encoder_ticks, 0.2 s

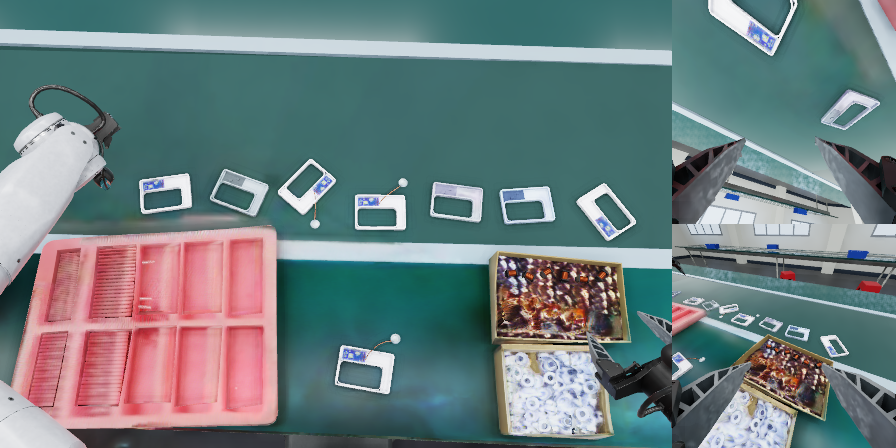R joints 6 50 -32 -120 51 6 34, 259 -397 196, 77 31 -55, 38 -92 1, 82. L joints 10 -31 13 -69 40 -12 -42, 567 460 123, 50 25 -83, -66 74 -16, 82. Camera 100 6 1084, 32 1 -95, 3 -100 0
2116,2614,1683,678,2628,2112,2437,82,2164,1693,2200,1258,2498,1908,1567,82

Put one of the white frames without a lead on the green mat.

2116,2614,1683,678,2628,2112,2437,82,2219,1693,2207,1363,2604,1849,1707,82
